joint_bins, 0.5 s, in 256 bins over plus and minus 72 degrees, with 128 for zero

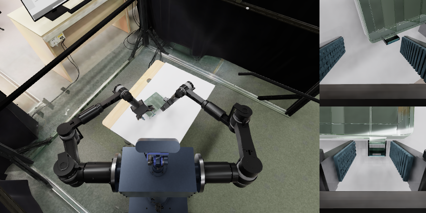R joints -11 85 -47 83 62 -2, 575 -51 39, 25 24 -94, 70 -71 0, 49. L joints 7 67 -70 86 -67 106, 486 74 64, 10 -32 -94, 46 -82 34, 77. Camera -182 -7 1366, 50 0 -87, 0 -100 0

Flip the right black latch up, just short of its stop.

121 103 95 116 107 138 150 128 128 128 128 128 128 235
